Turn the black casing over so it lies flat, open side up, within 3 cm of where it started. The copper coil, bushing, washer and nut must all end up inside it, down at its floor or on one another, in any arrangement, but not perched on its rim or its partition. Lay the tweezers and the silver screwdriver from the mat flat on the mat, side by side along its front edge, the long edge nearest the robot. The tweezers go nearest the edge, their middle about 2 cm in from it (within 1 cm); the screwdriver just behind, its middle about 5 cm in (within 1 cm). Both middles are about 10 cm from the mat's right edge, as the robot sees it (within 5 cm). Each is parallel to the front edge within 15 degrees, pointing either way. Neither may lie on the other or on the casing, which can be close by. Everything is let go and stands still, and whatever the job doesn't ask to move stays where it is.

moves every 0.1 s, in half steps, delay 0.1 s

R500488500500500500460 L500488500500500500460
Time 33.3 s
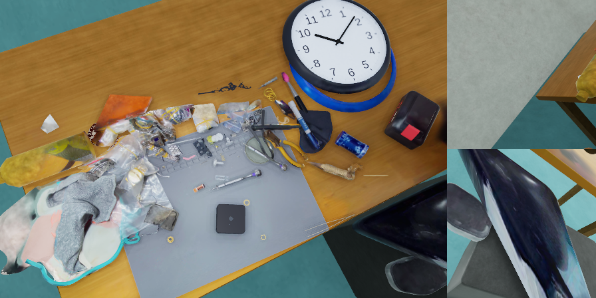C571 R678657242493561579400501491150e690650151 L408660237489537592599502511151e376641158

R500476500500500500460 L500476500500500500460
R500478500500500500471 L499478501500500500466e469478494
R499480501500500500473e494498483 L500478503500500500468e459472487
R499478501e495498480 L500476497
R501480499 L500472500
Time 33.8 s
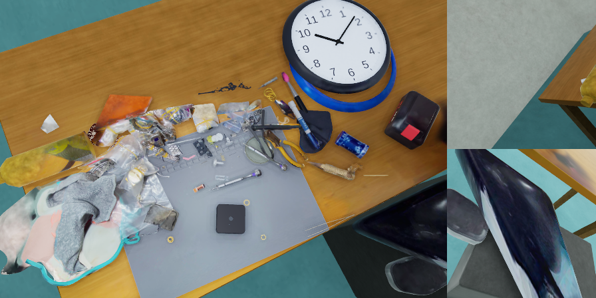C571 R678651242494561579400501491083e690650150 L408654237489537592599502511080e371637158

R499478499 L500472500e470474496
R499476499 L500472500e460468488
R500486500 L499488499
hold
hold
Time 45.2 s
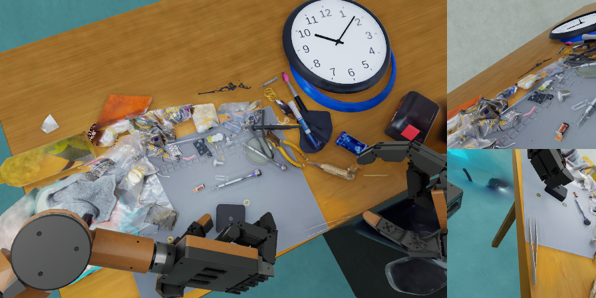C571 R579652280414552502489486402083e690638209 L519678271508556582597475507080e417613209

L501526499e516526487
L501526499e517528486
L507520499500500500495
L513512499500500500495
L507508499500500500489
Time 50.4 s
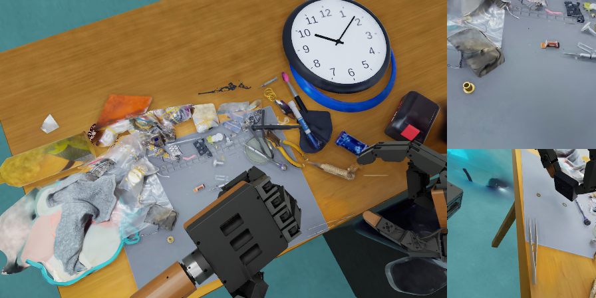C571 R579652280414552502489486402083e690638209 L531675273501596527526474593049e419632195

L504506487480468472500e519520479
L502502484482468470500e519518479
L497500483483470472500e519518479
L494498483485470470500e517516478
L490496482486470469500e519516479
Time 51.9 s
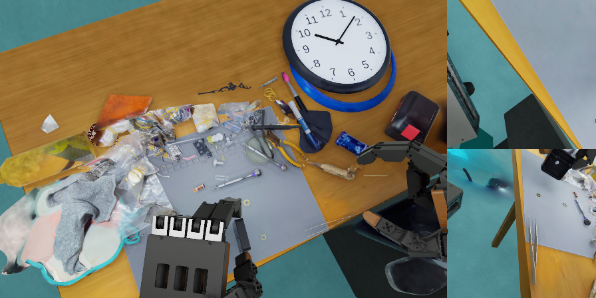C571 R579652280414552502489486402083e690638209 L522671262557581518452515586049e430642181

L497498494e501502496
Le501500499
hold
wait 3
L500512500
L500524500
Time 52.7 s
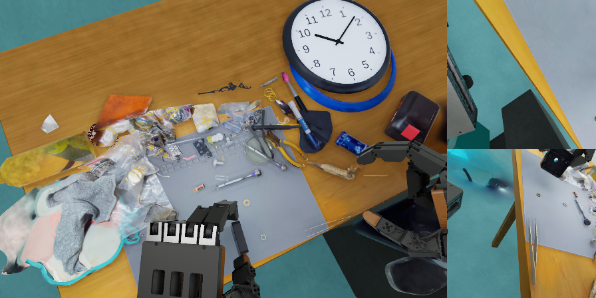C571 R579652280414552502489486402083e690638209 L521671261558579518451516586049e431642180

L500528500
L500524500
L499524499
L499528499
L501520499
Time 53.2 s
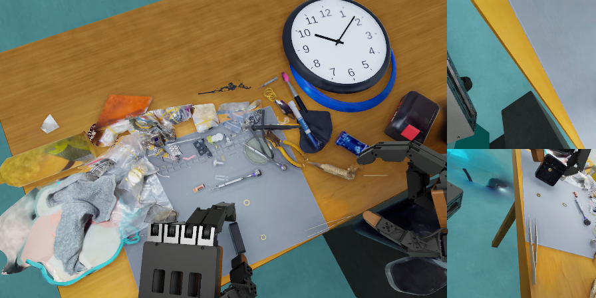C571 R579652280414552502489486402083e690638209 L521678261558579518451516586049e433643179

L501514499
L500514500
L500512500
L500508500
L500504500500500500537
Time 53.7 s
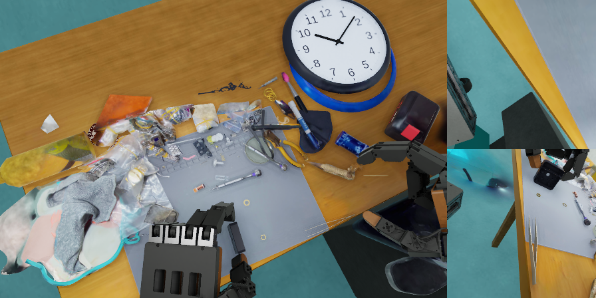C571 R579652280414552502489486402083e690638209 L521681261558579518451516586049e434643178

L500502500500500500537
L500500500500500500512
hold
hold
hold
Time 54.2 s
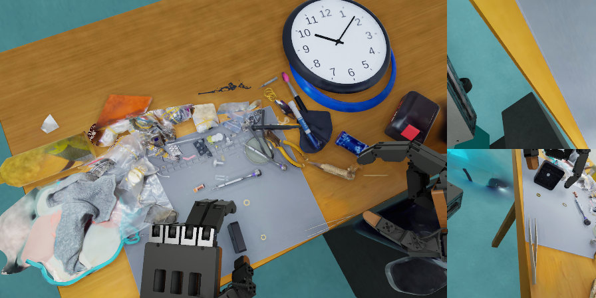C571 R579652280414552502489486402083e690638209 L521682261558579518451516586085e434643178

L503498494
L504496490
L503486494
L500476497
L500472500
L500480500
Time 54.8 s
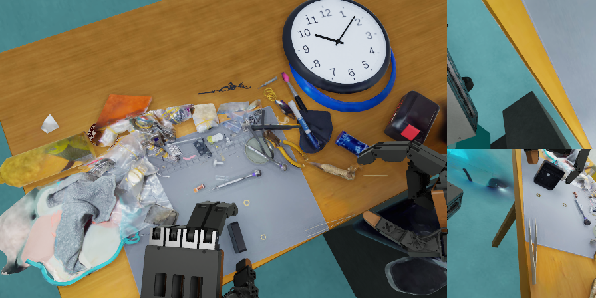C571 R579652280414552502489486402083e690638209 L522678260558580518451516586085e433643178

L500480500
L500474500
L500472503
L500472503
L500472500
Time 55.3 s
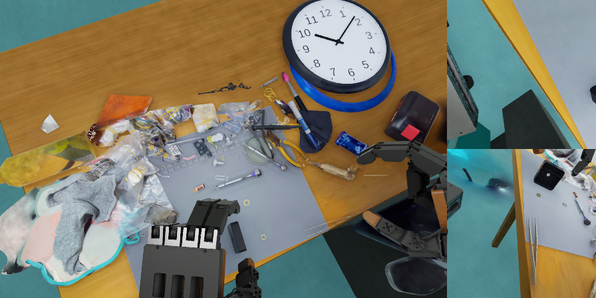C571 R579652280414552502489486402083e690638209 L522671260558580518451516586085e431642180

L500472500
L500472500
L500476500
L500476500500500500495
L500474500500500500495
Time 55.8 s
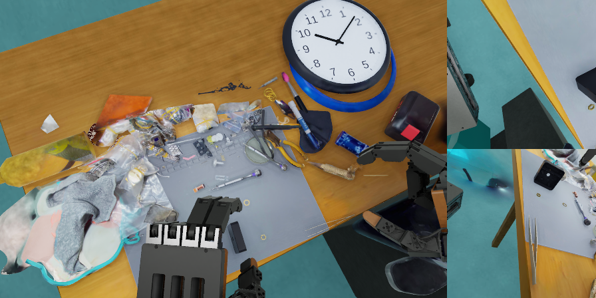C571 R579652280414552502489486402083e690638209 L522664260558580518451516586081e430641182

L501472501500500500489
L500480503500500500495
L499492501500500500489
L500498500500498500489
L500498500500500500489
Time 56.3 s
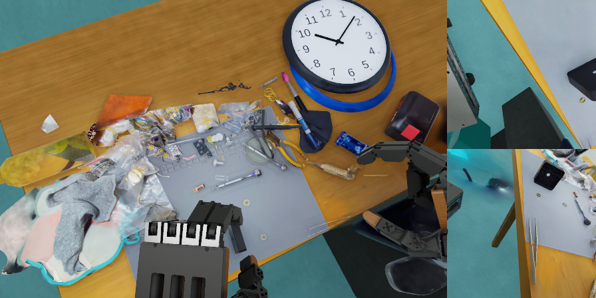C571 R579652280414552502489486402083e690638209 L522660260558580518451516586061e429641184

L500500500500500500489e499494507
L500500500500500500489
L503498500500500500489
L500500500500500500493
L500500500500500500495
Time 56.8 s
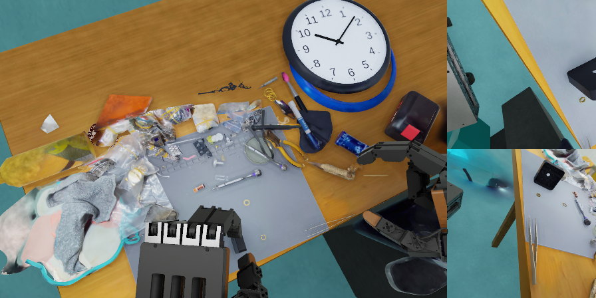C571 R579652280414552502489486402083e690638209 L522660260558580518451516586031e429640185

hold
L503496509501504499500e493496507
L508482531506512497500e479482527
L511462559510522496500e461462552
L509444578511528494500e444444569
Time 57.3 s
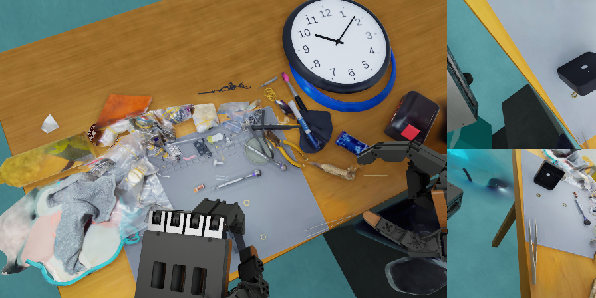C571 R579652280414552502489486402083e690638209 L524656266561577515460514591034e424635190

L501428586510532493500e436428574
L489412586506532492500e429416570
L475402578504528490500e432410559
L470402563503524492500e437416545
L471420545501518493500e452434528
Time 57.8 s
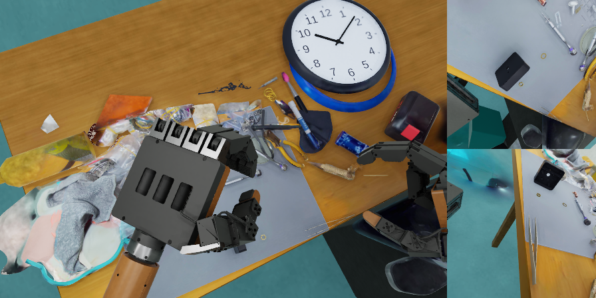C571 R579652280414552502489486402083e690638209 L522634286570571499489512599034e409617206

L480448525500510494500e472460514
L491480511e489484506
L497494503
hold
hold
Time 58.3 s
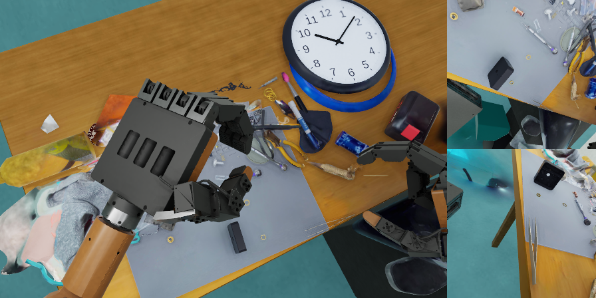C571 R579652280414552502489486402083e689638209 L519627289572569496494513599034e404610209

hold
R496502501e494502500
R486506503499502496500e486502503
R473512501499502490500e477500508
R460516500497502486500e467498512
R450522501496502482500e459498515
R439524498496500476500e450494518
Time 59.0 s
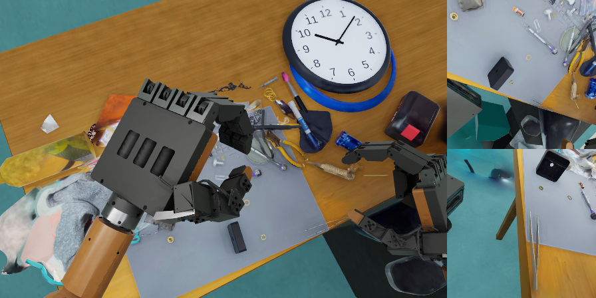C571 R571656281421561503485486402083e682638212 L519627289572569496494513599034e404609209

R432526494497498472500e445492521
R427526488497496469500e438488522
R424528482497496466500e433484521
R422524475500494463500e429480519
R425520470503490460500e431476518
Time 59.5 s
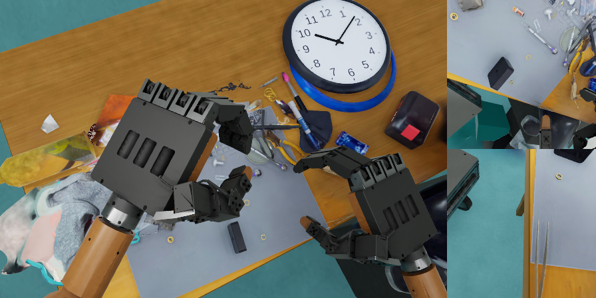C571 R552665278446584500483489402083e666634217 L519627289572569496494513599034e404609209

R430516465505488459500e431472515
R434512464507488459500e431470512
R439508464509486460500e433468509
R448504464510486462500e438466508
R456498467512486463500e442466504
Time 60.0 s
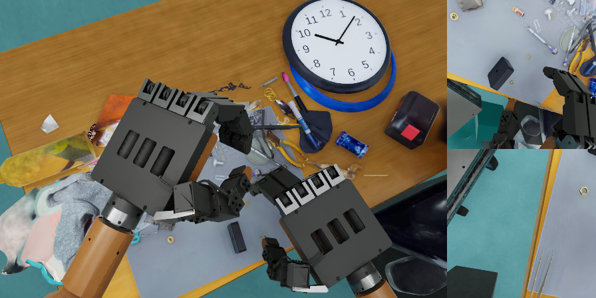C571 R536669269483599503493502400082e648626220 L519627289572569496494513599034e404609209

R462496470513486465500e448468501
R469494474512488469500e452470500
R475492480510488473500e462474498
R480492483510490479500e469478497
R487494487509494486500e477484497
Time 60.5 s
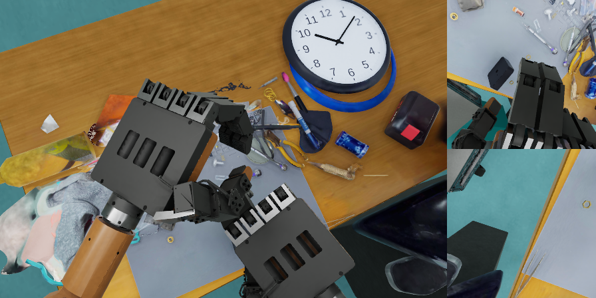C571 R529668263511599513506513401082e637619220 L519627289572569496494513599034e404609209

R492496491506496492500e486490497
R497498497e494496500
hold
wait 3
R500512500
R500522500
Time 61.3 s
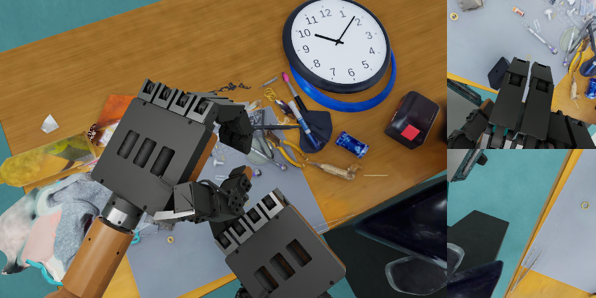C571 R528669262514598516509515401082e635618219 L519627289572569496494513599034e404609209

R500526500
R500526500e500524480
R500526500e502526479
R500528497
R499516499
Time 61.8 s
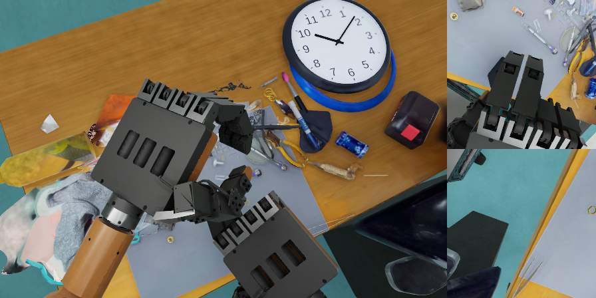C571 R528675262514598516509515401083e634622216 L519627289572569496494513599034e404609209

R499504507499500499495
R496500513500500500495
R497500508500500500489
R500500503500500500489
R500500500500500500489e503508494
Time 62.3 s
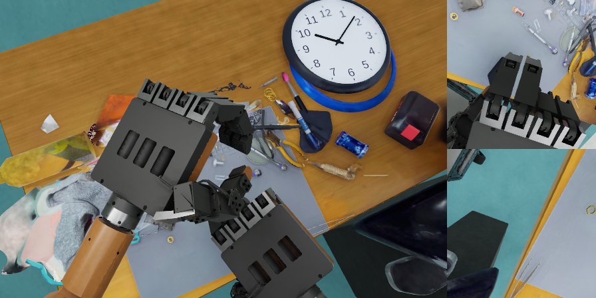C571 R528676263514598516509514401066e634622215 L519627289572569496494513599034e404609209

R500500500500500500489e503508494
R499500499499500501489
R500500500500500500493
hold
hold
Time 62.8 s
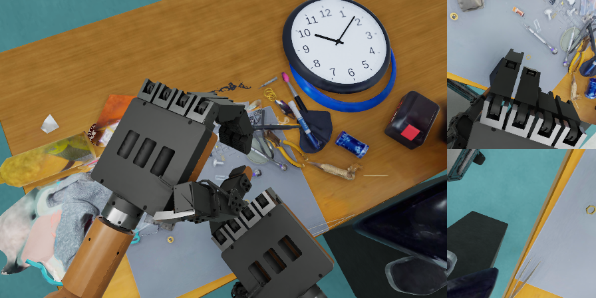C571 R528676263514598516509514401049e634623215 L519627289572569496494513599034e404609209

hold
hold
R500490500
R500480500
R500474500
R500472500
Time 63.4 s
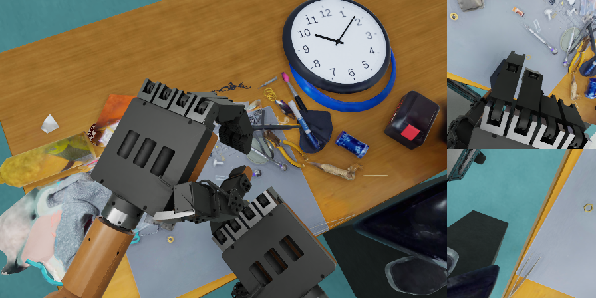C571 R528673263515598516509515401049e635622216 L519627289572569496494513599034e404609209

R500472500
R499472501
R499478501e503506497
R500490500e504510493
hold
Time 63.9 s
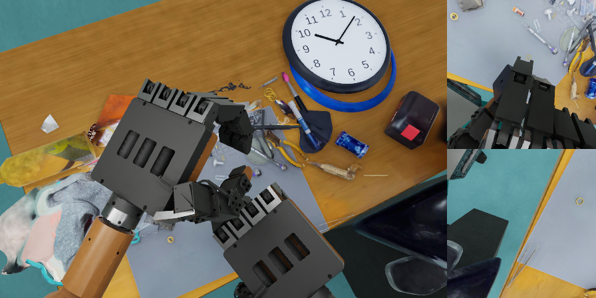C571 R528667264515598516509515401049e635621217 L519627289572569496494513599034e404609209

hold
hold
R501500496493504504500e503502500
R510504485473514515500e507504501
R517506469449524525500e516508504
R523506455433532532500e521510504
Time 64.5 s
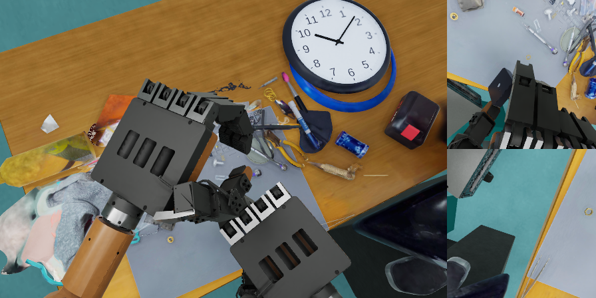C571 R529668261507600499500499400049e637623217 L519627289572569496494513599034e404609209

R525500439423534533500e525512506
R525494431423532530500e527514504
R520484432430528526500e523514503
R516482442445518518500e518510502
R509486463469510511500e513506502
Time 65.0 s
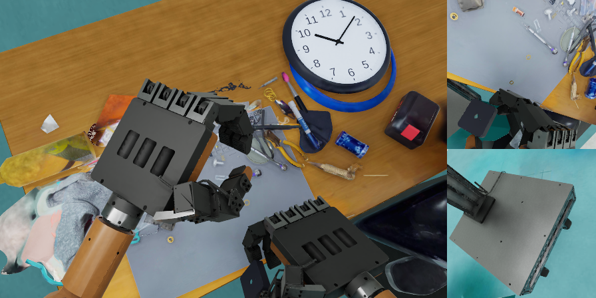C571 R536666243471572437483432429049e643626218 L519627289572569496494513599034e404609209

R503494486490504504500e504502501
hold
hold
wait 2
R500504497496502501500e500500500
R497512489483506506500e504506496
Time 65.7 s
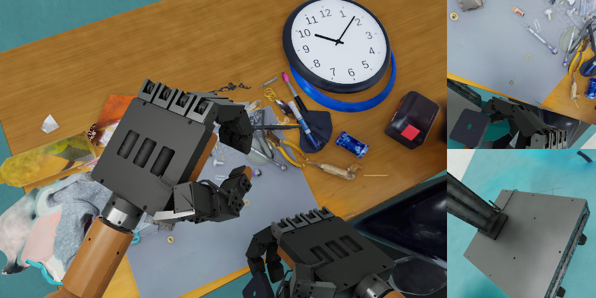C571 R536665241468568434483427433049e644627218 L519627289572569496494513599034e404609209

R496522476467510510500e509514492
R495530463455518514500e513520487
R492532455442524518500e517526483
R491530450431530521500e521532476
R492524452422538523500e526534472
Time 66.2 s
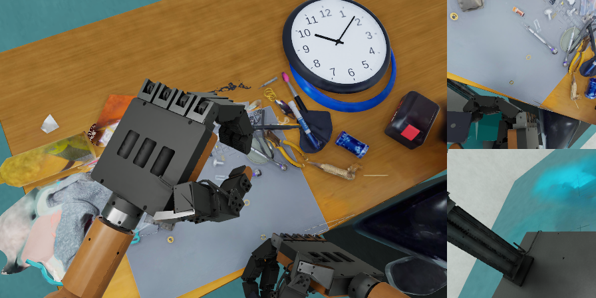C571 R534672230446525420487403479049e648632214 L519627289572569496494513599034e404609209

R490518456415544525500e529536469
R492514469408548523500e530536465
R497508483404552522500e530536462
R504506501402556520500e533536459
R511512517402558518500e533536456
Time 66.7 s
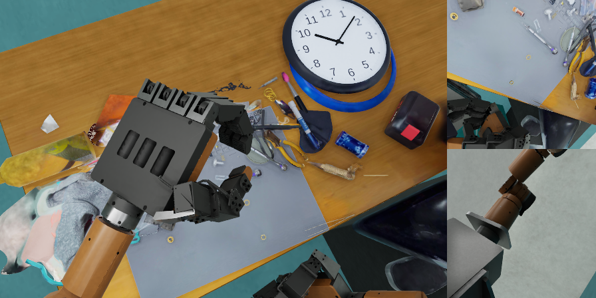C571 R532675224418452468520424562049e656642205 L519627289572569496494513599034e404609209

R520518528402560515500e533532454
R528526537404558513500e533530454
R538534541409554513500e531526455
R543540541415552511500e530522456
R544546536424546508500e526518461
